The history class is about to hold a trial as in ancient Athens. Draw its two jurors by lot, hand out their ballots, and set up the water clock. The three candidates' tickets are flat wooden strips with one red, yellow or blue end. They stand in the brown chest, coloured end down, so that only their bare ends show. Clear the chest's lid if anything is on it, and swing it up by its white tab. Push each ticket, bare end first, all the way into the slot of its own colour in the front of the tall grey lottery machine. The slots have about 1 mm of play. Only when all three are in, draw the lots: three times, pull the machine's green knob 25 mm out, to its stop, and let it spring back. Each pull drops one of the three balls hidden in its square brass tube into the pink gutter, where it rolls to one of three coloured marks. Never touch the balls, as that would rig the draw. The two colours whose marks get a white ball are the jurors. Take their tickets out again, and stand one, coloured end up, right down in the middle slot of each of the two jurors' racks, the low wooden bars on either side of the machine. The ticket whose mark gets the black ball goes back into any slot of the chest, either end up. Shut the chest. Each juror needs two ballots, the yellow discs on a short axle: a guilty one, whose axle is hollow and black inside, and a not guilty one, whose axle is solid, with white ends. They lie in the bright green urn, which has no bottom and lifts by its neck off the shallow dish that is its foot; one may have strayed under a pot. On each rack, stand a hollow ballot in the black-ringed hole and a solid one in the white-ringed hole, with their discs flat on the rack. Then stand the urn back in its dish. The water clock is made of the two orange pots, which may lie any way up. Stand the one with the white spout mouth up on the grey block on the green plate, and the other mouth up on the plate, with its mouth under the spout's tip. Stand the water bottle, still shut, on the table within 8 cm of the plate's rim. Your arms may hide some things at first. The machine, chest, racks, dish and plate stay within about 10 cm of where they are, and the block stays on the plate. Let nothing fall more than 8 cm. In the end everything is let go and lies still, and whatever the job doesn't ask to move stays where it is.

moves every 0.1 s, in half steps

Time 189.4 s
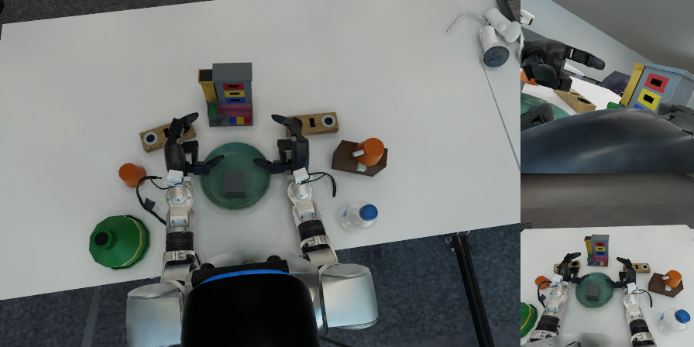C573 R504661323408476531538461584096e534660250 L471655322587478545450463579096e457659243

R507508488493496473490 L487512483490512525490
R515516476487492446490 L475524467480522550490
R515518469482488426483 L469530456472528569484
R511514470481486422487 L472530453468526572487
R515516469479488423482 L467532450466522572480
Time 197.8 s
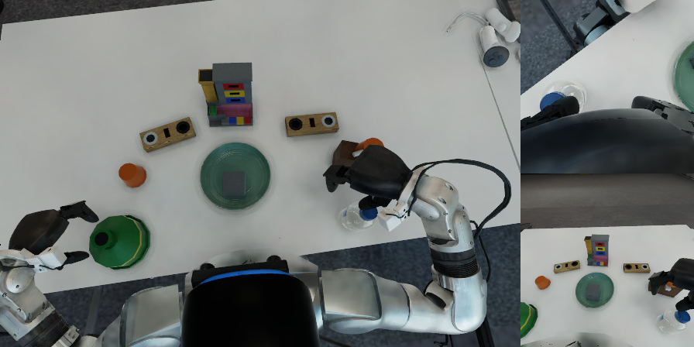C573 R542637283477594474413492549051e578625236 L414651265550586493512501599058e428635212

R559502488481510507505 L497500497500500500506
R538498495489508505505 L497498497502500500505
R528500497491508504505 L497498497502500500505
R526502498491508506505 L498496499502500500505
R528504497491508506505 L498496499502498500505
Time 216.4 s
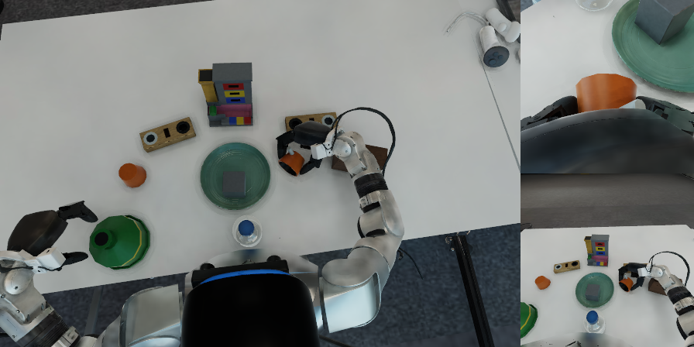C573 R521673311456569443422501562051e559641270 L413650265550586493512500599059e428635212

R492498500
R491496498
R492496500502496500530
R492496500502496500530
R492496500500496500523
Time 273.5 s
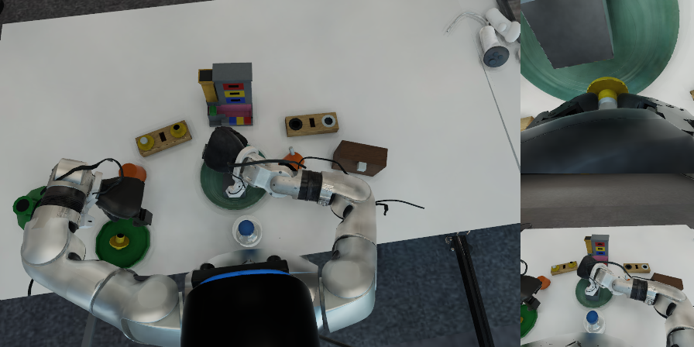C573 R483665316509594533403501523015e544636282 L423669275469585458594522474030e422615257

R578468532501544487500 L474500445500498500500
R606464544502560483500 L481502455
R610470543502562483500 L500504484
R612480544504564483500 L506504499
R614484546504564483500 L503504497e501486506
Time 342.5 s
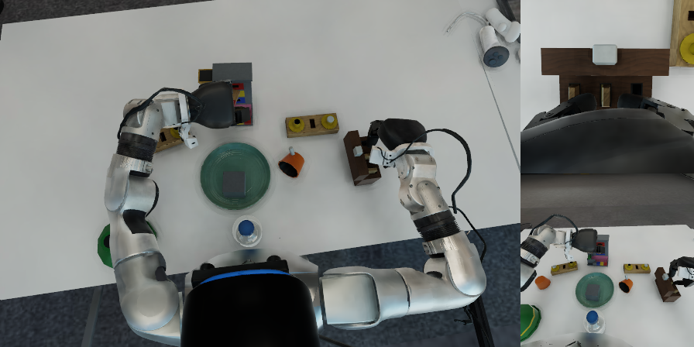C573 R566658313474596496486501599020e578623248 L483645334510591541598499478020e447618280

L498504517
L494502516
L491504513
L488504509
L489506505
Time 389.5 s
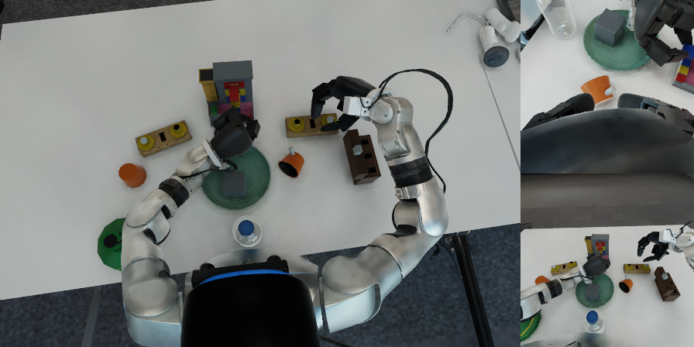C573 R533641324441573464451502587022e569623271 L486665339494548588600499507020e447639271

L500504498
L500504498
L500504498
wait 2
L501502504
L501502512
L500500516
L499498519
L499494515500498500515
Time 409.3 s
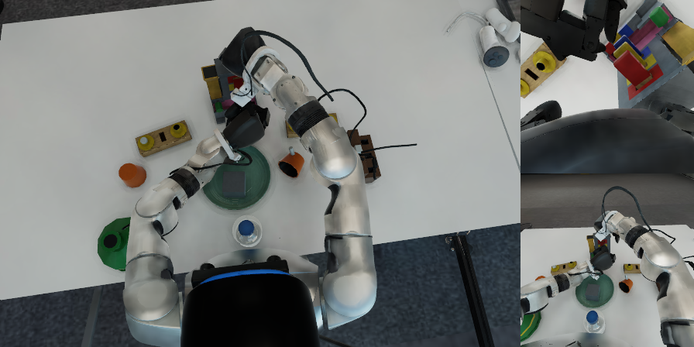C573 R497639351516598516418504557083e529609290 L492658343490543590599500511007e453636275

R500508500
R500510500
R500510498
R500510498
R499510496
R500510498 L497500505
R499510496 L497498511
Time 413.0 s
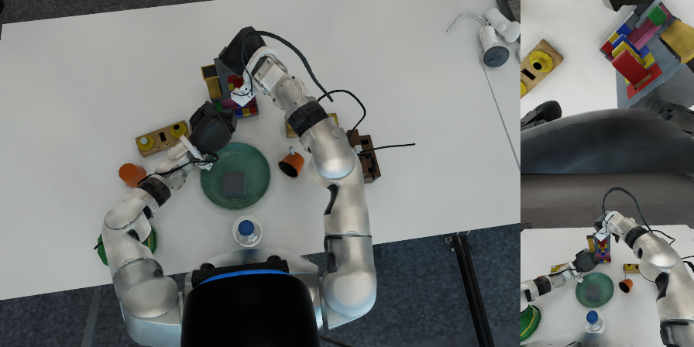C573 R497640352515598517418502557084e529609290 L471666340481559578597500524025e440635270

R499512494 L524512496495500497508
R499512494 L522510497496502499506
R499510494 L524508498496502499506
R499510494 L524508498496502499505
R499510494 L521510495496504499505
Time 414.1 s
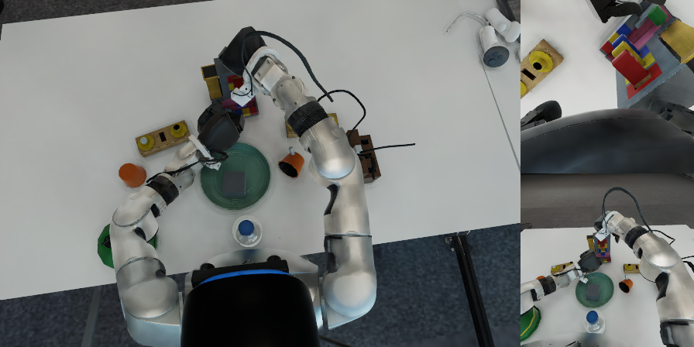C573 R497640352515598517418502557084e529609290 L475667341480562576597500525027e443636271

R499512494 L505504497500504500505
R499512494 L505502497500502500505
R499512494 L501502498500502500505
R499512494 L500502498500500500505
R499512494 L500502498500500500505
R499512494 L500502498500500500505
R499512494 L500500498500500500505
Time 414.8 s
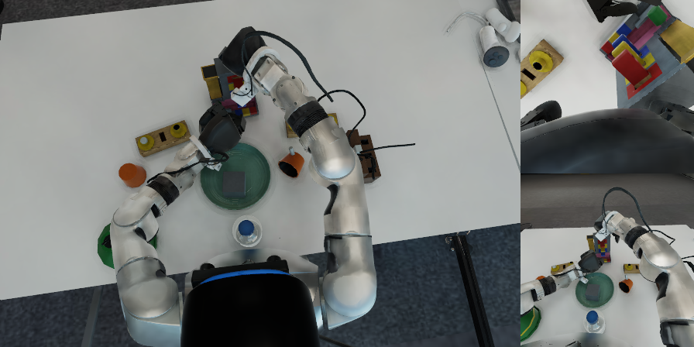C573 R497640352515598517418503557084e529609290 L476668340482562576597499524027e443636271

R499512494 L498500500500500500505
R499512494 L498500500500500500505
R499512494 L494502516500500500505
R499512494 L489500532500502500505
R499512494 L485500541500500500505
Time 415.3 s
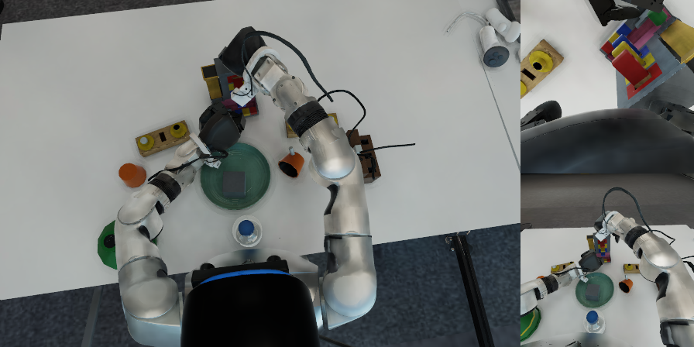C573 R497640352515598517418503557084e529609290 L475668343482562577598500522027e446636272

R499512494 L482496544500498500505
R499512494 L486498528498498500505
R499512494 L485498516498498500505
R499512494 L491496506500498498505
R499512494 L499494504500498498471
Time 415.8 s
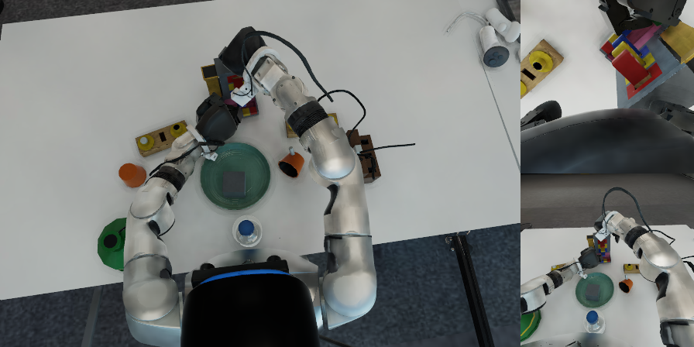C573 R497640352515598517418503557084e529609290 L474669347482562576598501522024e451635275

R499512494 L501494504500498498471
R499512494 L497494505500498498482
R499512494 L493494506502498500486
R499512494 L495494505502498500486
R499514494 L495494505502498500486
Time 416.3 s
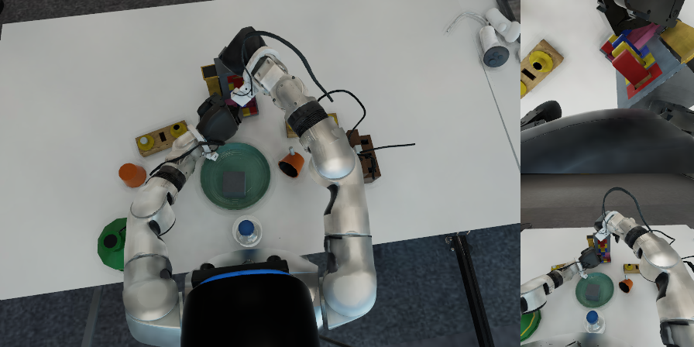C573 R497640352515598517418502557084e529609290 L474668347483562576598500521018e451635275

R499514494 L499494494
R499514494 L501494485
R499516494 L501494481
R499516494 L500496484
R499516494 L499494486
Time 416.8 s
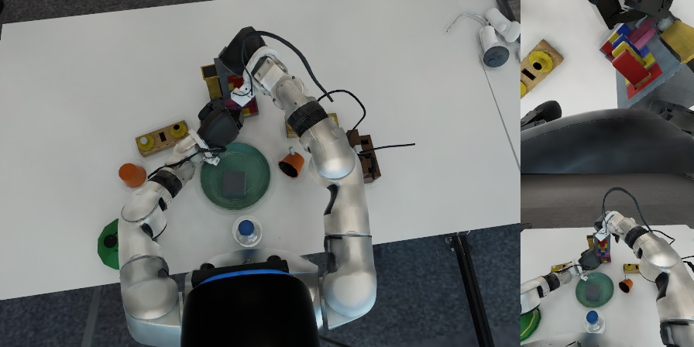C573 R497640352515598517418502557084e529609290 L475668344483563576598499522017e446636273

R499516494 L499494486
R499516494 L499494486
R499516494 L499494486
R499516494 L498494492
R500516494 L497496497
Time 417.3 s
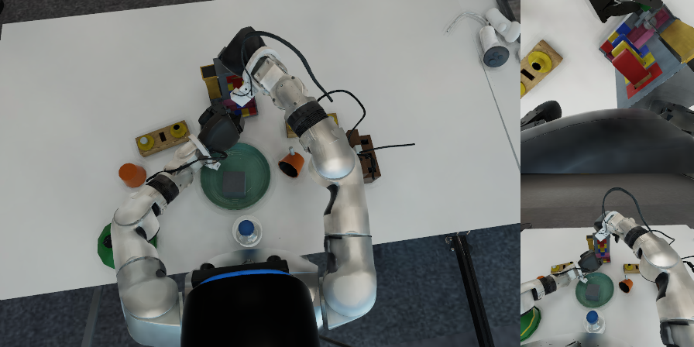C573 R496640352514598517418502557084e529609290 L475668341482563576597500523017e443636271

R500514494
R500514494
R503514495
R503514495 L500496498502500500521
R501514496 L500496498502500500521
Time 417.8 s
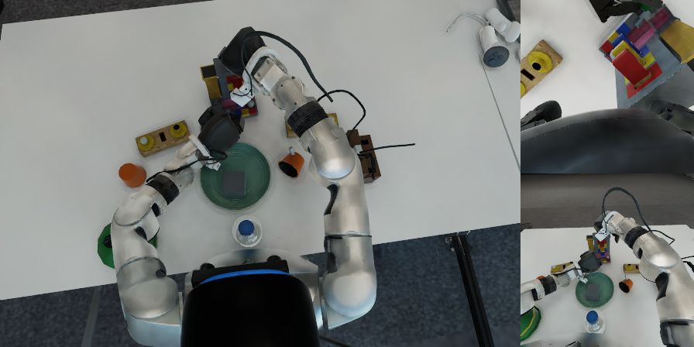C573 R496640352514598517418502557084e529609290 L475668341482562576597500523019e443636271

R500512494 L500496500502500500515
R501512496 L498500500500500500511
R500512494 L500502500500500500508
R501510496 L500502500500500500507
R501510496 L500500500500500500506
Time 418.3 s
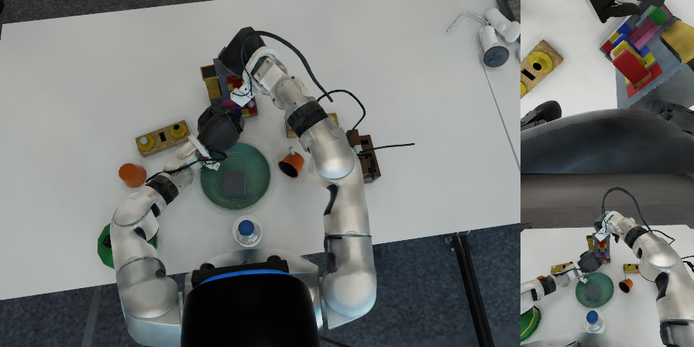C573 R496640352514598517418503557084e529609290 L475668341482562576597500523027e443636271

R503512495 L500500500500500500505
R501512496 L502498500500502500505
R501512496 L502498500500500500505
R503514495 L502500500500500500505
R501514496 L500500500500500500505
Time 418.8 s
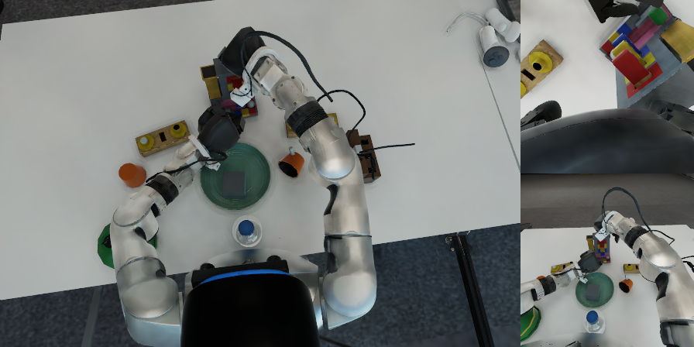C573 R496640352514598517418503557084e529609290 L475668341482562576597500523027e443636271

R501514496 L498500500500500500505
R503514495 L498500500500500500505
R501512496 L498500500500500500505
R501512496 L498500500500500500505
R501514496 L493500514500502500505
R501514496 L488500528500502500505
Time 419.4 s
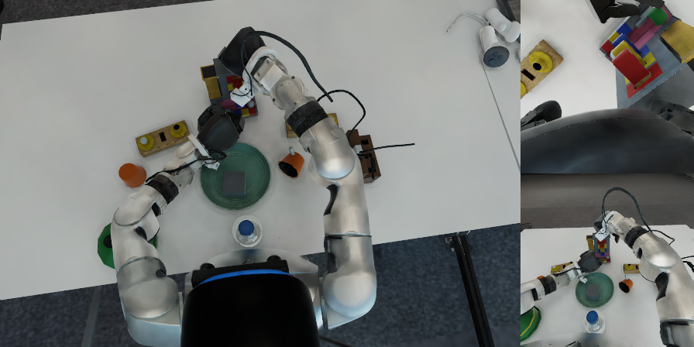C573 R496640352514598517418502557084e529609290 L475668341483562577598500522027e443636271

R501512496 L485500539500500500505
R501512496 L485498539500498498505
R501512496 L486498526498498500505
R501512496 L489500513498498500505
R501510496 L495498503500500500471
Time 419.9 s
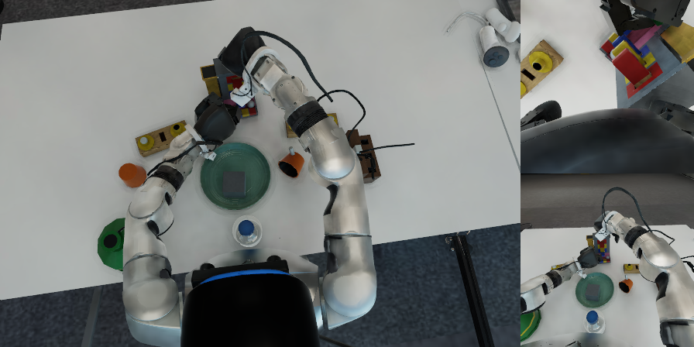C573 R496640352514598517418503557084e529609290 L473668347483562576598500522027e450635275

R501510496 L500496502500500498471
R501510496 L499496502500498500482
R501510496 L495496503500496500486
R501512496 L495496503502496500486
R501512496 L495496503502498500486
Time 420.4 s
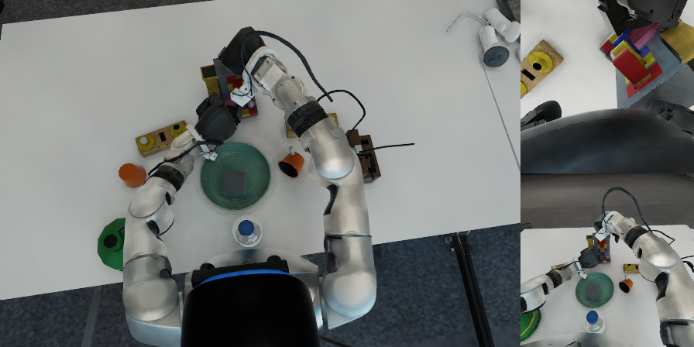C573 R496640352514598517418503557084e529609290 L474668347484563576598500521017e450635275

R501510496 L497496495
R501512496 L500496484
R501512496 L501496485
R501512496 L503496487
R501512496 L501496487
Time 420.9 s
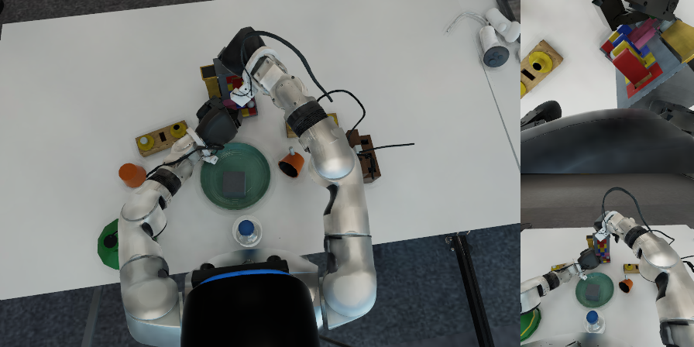C573 R496640352514598517418503556084e529609290 L474668344484564576598499521017e447635273

R501512496 L502496485
R501514496 L502496485
R501514496 L500496484
R501514496 L500496484
R503514495 L501496489
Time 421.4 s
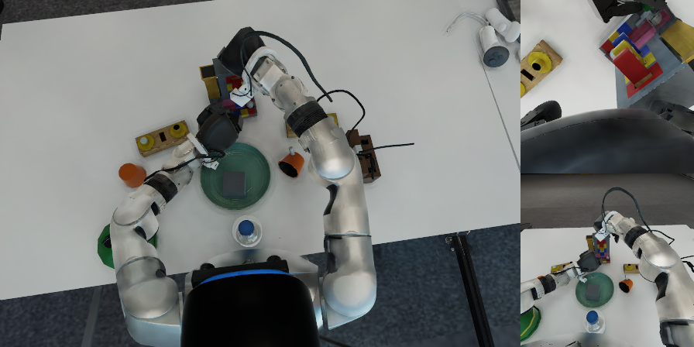C573 R496640352514598517417502556084e529609290 L474668341483563575597500522017e443635272

R503514495 L500498494
R505512495 L503498495
R505512497 L503498497
R505512497 L505498497
R505512497 L503498497502502500521
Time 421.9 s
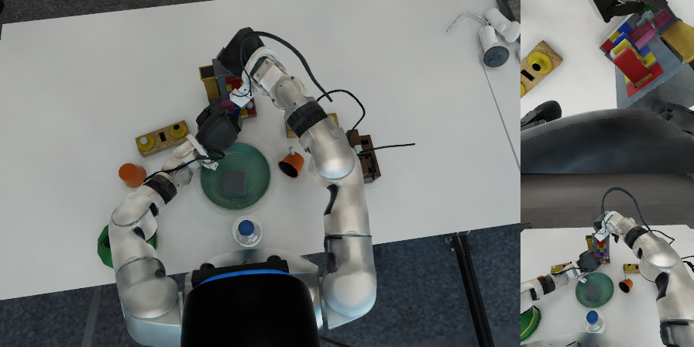C573 R496640352514598517417502556084e529609290 L474668341482563575597500523017e443635271

R505512497 L505498497502502500521
R505512497 L503498497502504500515
R505512497 L509502496500504500511
R505512497 L509502496500504500508
R505512497 L505504497500502500507
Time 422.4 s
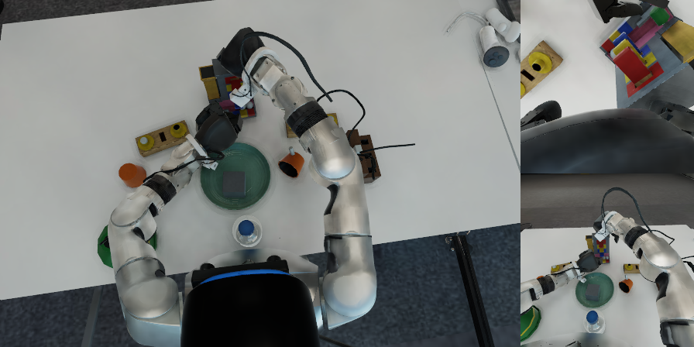C573 R496640352514598517417502556084e529609290 L474667341483562577597500522026e442635271

R505512497 L505504497500502500506
R505514497 L502502500500500500506
R505514497 L500500500500500500505
R505514497 L500500500500500500505
R505514497 L500500500500500500505
R505514497 L500500500500500500505
R505514497 L500500500500500500505
R505514497 L500500500500500500505
R505514497 L500500500500500500505
R505514497 L500500500500500500505
R505514497 L493500514500502500505
R505514497 L486500526500506500505
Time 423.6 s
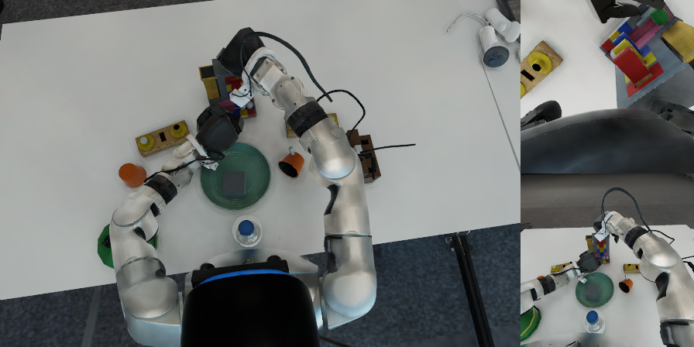C573 R496640352514598517417502556084e529609290 L474668341484562577598500520027e444636272

R505514497 L482500537500504500505
R505514497 L481498540500500500505
R505514497 L486498526500498500505
R505514497 L485498514498496500505
R505514497 L493498504500498500471
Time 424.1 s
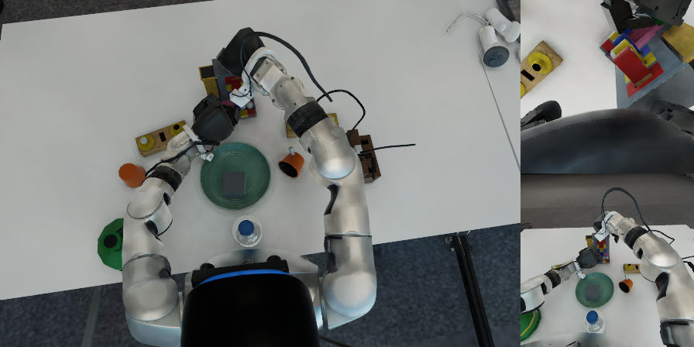C573 R496640352514598517417502556084e529609290 L472668347485562577598500519027e449635275

R505514497 L499496504500500498471
R505514497 L497494505500498500482
R505514497 L495496503500496500486
R505512497 L495496503500496500486
R503512497 L495496503502498500486
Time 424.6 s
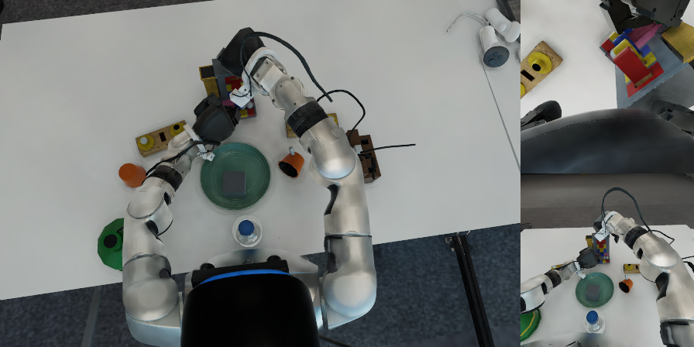C573 R496640352514598517417502556084e529609290 L473668347486563577598500519017e449635275

R505512497 L497496495
R505512497 L498496484
R505512497 L501496479
R505512497 L501496481
R505514497 L500496484
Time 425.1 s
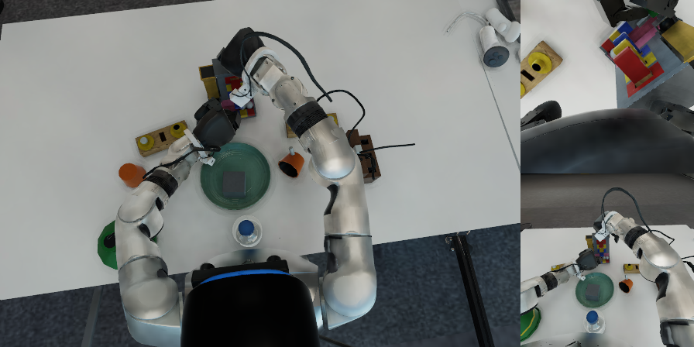C573 R496640352514598517417502556084e529609290 L473668343486563576598499519017e445635273

R505514497 L500496484
R505514497 L500496484
R505514497 L499496486
R505514497 L498496490
R505516497 L499496494
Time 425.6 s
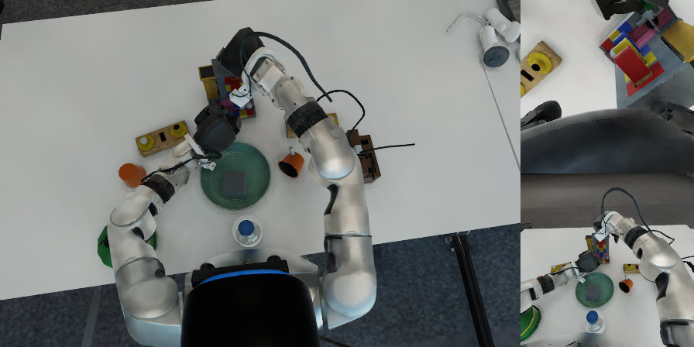C573 R495640352514598517417502556084e529609290 L473668341485563576598500520017e442635271

R508516498 L499496496
R508514498 L499498496
R508516498
R507514496497502495500 L500498498502502501521
R507514496 L500498498502502501521
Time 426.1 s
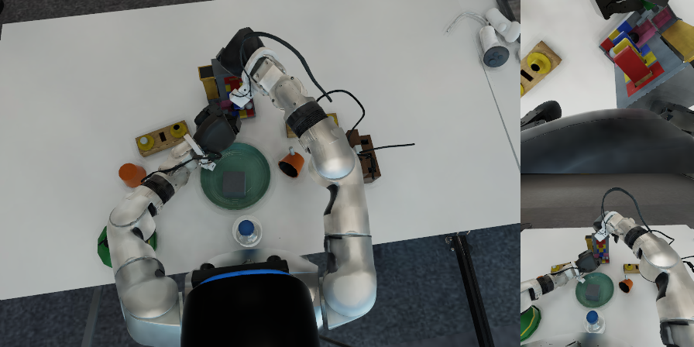C573 R495640352514598517417502556084e529609290 L473668340484563576598500520017e442635271

R507514496497500495500 L500498498502502501515
R508512498 L505502497500502500511
R508514498 L507502496500502500508
R506514499 L505502497500502498507
R506514499 L503502497500502498506
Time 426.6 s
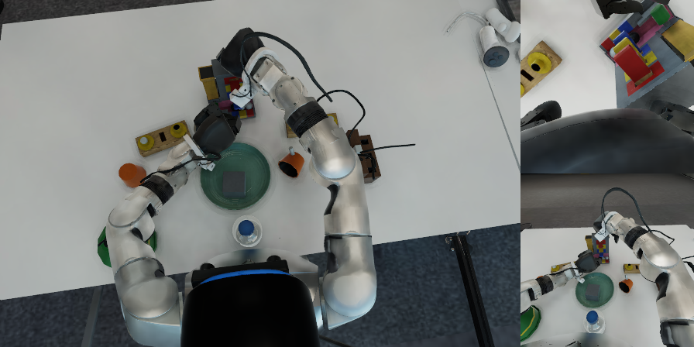C573 R495640352514598517417502555084e529609290 L473668340485562577598500520027e442635271

R508514498 L502500500500500500506
R507514496 L500500500500500500505
R505512497 L500500500500500500505
R505514497 L500500500500500500505
R508514498497502495500 L500500500500500500505
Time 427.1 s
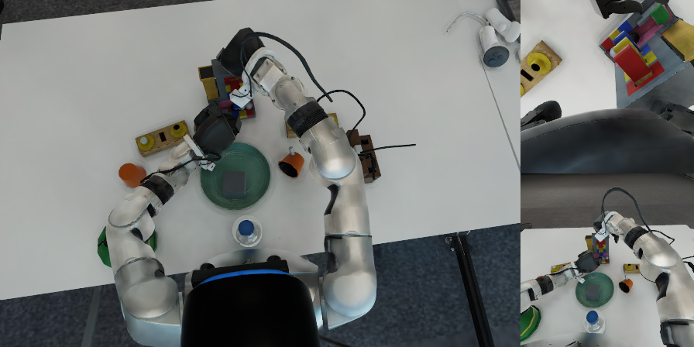C573 R496640352514598517417502555084e529609290 L473668340485562577598500520027e442635271

R505514497 L500500500500500500505
R506514499 L500500500500500500505
R506514499 L500500500500500500505
R508514498 L500500500500500500505
R507514496 L500500500500500500505
R505514497 L500500500500500500505
R505514497 L500500500500500500505
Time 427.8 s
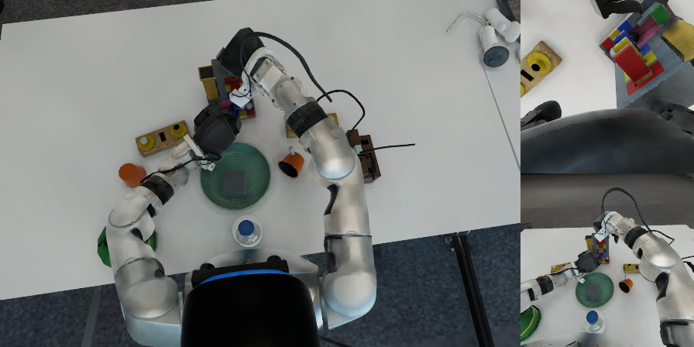C573 R495640352514598517417502556084e529609290 L473668340485562577598500520027e442635271

R508514498 L500500500500500500505
R505492497 L486494479502500501506
R505472497 L471488460506500500506
R507462496494504501500 L476474444513502501507
R506456499496508509500 L488464441515504501507
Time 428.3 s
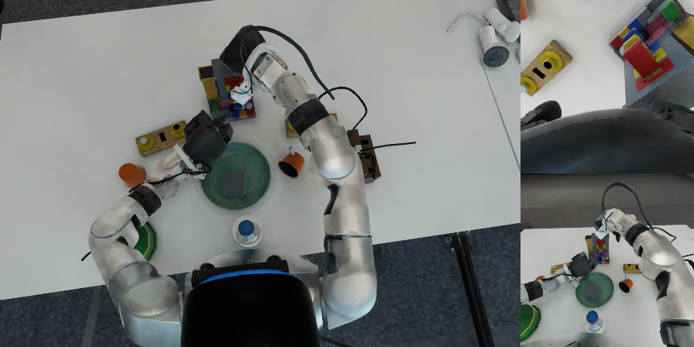C573 R498638351518597513418508557084e529608290 L468666335483560578598500521028e435634266

R503464495492514518500 L516446457523506502509
R505474495488522519500 L539436476528504503508
R497480497492516516500 L538452488521504503507
R497486497487516515500 L539460507517502504508
R499486496483518516500 L547462523517500502508
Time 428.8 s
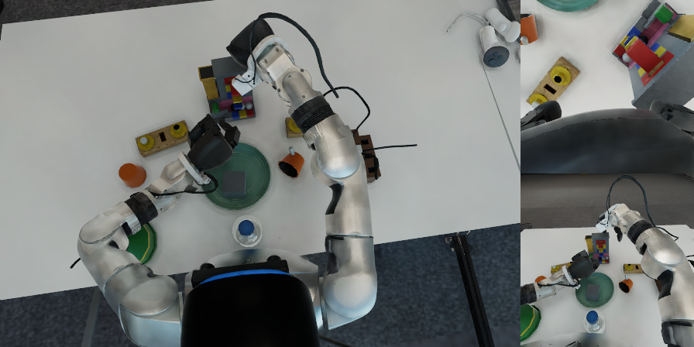C573 R500635350509600500427507568084e529607290 L475655330484546587598499518032e432633264

R500484498489514513500 L536472520513500503507
R500494500494510510500 L527482524509498504507
R498506500498504507500 L528486528507498502506
R496510501498506507500 L530488530505498503506
R494504501 L513494519503498503506e518486522
